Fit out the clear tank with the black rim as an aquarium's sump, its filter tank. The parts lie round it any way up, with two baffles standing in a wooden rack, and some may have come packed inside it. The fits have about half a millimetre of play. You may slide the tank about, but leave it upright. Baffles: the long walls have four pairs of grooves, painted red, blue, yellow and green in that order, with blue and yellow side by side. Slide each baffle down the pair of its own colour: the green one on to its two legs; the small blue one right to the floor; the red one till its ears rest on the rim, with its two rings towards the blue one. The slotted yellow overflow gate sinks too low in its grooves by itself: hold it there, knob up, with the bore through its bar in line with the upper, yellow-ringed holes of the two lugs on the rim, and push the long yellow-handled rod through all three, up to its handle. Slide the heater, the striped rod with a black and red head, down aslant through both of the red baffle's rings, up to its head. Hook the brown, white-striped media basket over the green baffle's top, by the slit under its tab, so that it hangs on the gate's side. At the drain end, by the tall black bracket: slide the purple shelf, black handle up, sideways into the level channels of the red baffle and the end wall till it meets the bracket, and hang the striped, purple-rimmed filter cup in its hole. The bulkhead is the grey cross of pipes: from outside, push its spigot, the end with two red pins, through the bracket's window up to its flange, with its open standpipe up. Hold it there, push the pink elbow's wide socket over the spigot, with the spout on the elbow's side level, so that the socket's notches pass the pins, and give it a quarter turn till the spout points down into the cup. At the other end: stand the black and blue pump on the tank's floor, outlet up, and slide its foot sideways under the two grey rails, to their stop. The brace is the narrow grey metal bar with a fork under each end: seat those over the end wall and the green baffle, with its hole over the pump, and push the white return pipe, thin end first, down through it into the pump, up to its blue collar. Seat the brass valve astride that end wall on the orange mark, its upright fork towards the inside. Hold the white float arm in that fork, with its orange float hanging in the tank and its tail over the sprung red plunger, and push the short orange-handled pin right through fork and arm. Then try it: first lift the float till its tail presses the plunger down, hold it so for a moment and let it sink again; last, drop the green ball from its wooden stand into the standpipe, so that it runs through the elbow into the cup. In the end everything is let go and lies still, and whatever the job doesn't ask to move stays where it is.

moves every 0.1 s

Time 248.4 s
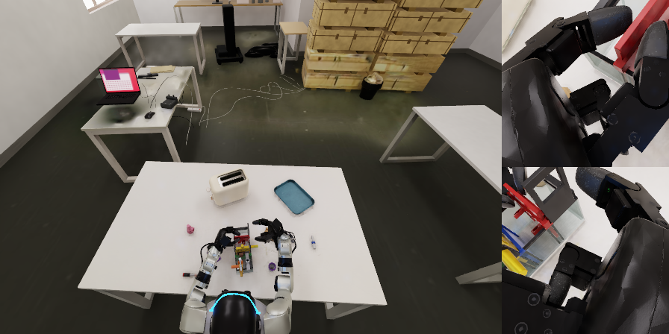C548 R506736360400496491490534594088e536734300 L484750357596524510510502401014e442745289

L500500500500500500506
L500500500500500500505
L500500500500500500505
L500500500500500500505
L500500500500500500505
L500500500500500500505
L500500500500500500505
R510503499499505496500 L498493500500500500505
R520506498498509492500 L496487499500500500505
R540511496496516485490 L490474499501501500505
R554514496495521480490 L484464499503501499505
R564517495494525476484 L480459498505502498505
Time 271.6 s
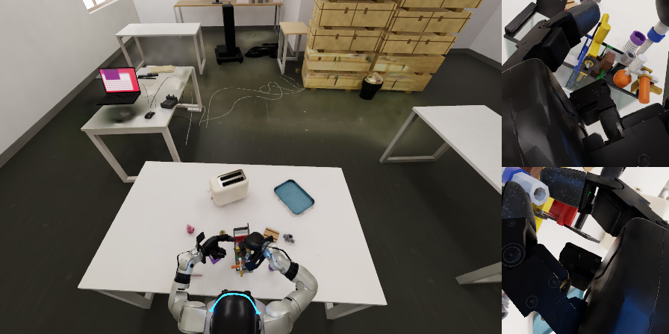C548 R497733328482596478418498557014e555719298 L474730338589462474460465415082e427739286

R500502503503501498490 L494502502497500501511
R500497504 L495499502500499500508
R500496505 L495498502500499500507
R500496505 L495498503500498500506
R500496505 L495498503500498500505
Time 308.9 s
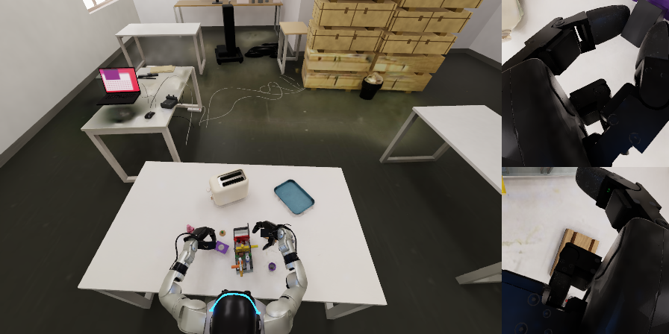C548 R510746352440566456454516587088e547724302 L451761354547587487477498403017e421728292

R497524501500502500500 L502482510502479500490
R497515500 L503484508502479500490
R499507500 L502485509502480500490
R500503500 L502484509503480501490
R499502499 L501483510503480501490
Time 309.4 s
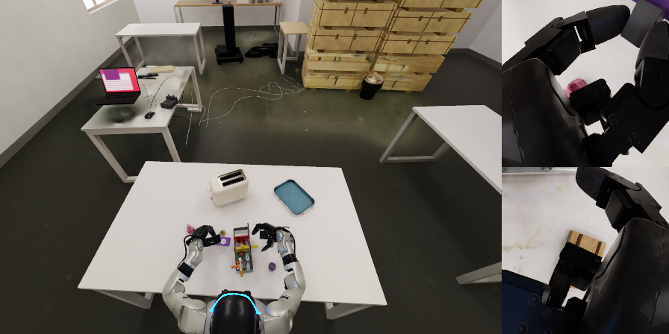C548 R509751352439566457456516588088e546726301 L452756357549587500507496400017e424730294

R499502499 L502484509503481502490
L502485508503483502490
L504488507503487502490
L506490506503491501490
L505492505503495501490
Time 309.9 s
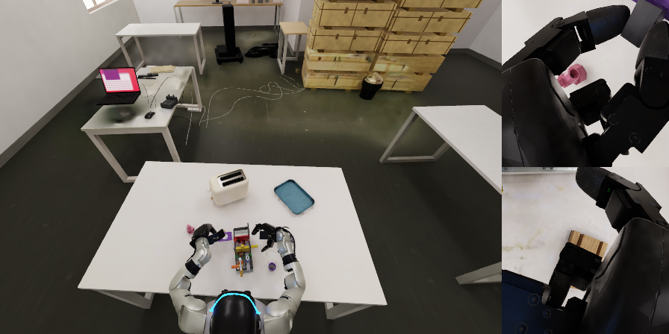C548 R509751352439566457455516588088e546727301 L454754359547588510527496404017e428731298

L502493504503498501490
L501493504504500501490
L502493504504501501490
L501492504504500500490
L501493504503500500490
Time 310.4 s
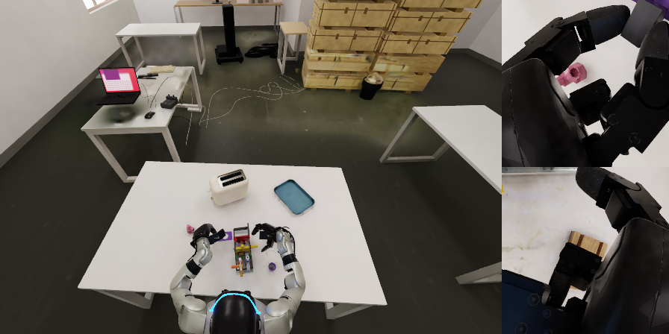C548 R509751352439566457455516588089e546727301 L454753359546588511528497404017e429731299

L501494503
L501496502
L500498501
hold
hold
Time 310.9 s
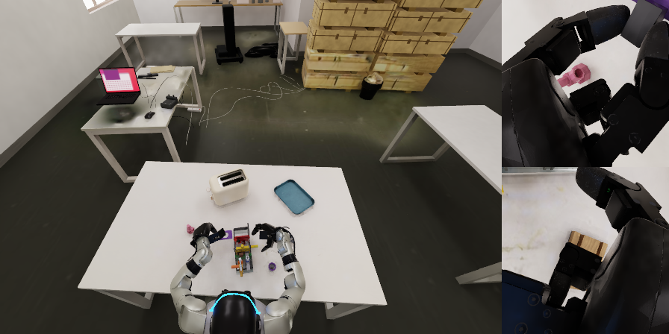C548 R509751352439566457455516588089e546727301 L454752360546588513528499404017e429731299

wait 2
L502500500503502499490
L503499501506503498490
L503499501506503498490
L502499500503501499490
hold
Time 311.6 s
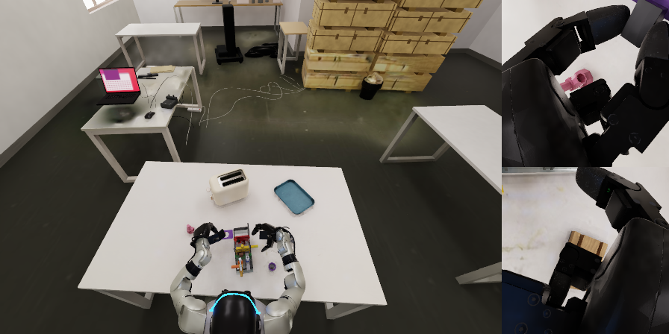C548 R509751352439566457455516588089e546727301 L455751360549586516526503403017e429732298

hold
hold
hold
L499502499
hold
hold
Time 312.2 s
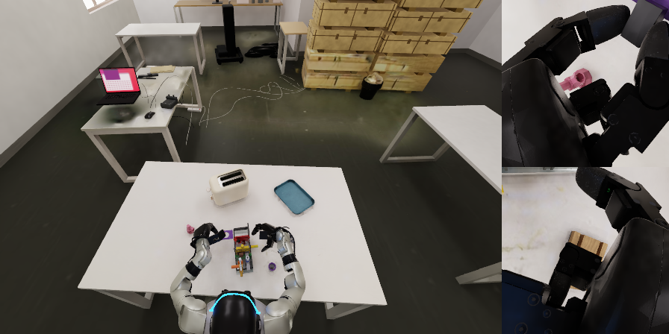C548 R509751352439566457455516588089e546727301 L455751360549586516526503403017e429732297

hold
hold
R497500500 L500502500499501496490
R494500499 L500504500497501491490
R492500499 L503505500497501492490
R492500499 L506503501497500495490
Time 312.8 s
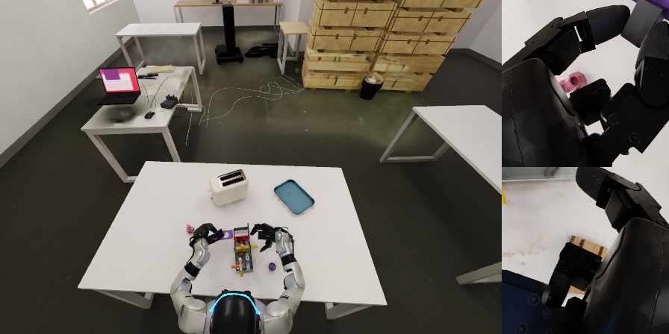C548 R507751351439566457455516588089e545727301 L455752360554583514525500403017e429733297

R495500499 L506503500
L504504500
L505503500
L505502501
L505499501
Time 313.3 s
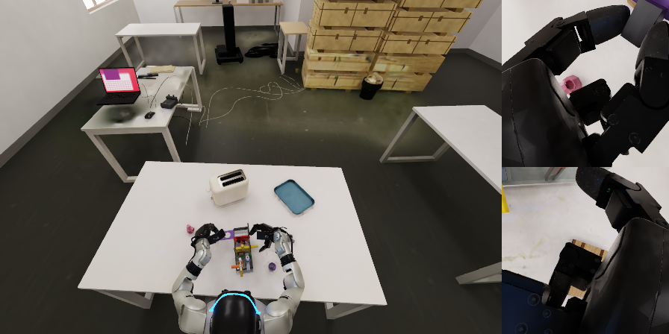C548 R506751351439566457455516588089e545727301 L457753360555582514526499403017e430734297

L505497501
L506497500500501501490
L508497500500501502490
L510496501501501504490
L511496501501501505490
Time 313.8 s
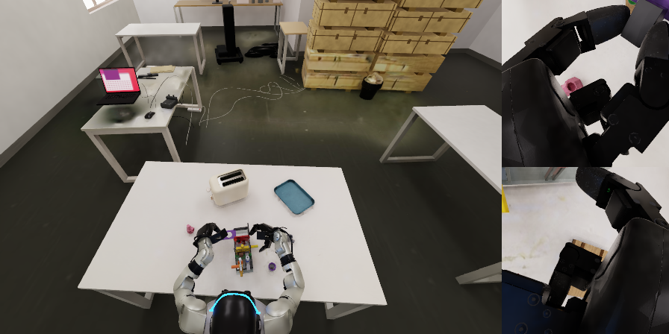C548 R506751351439566457455516588089e545727301 L460752360553584514526500403017e431733299

L510496501501501506490
L507498501501500504490
L505499500
L504499500
L503499500
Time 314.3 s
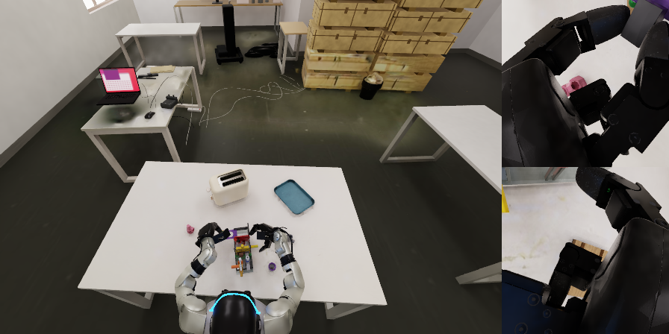C548 R506751351439566457455516588089e545727301 L461752360549586515527502404017e433733300

L503499500
L503499500
L503499500
L503499500
L503499500
L502499500
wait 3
L505500501
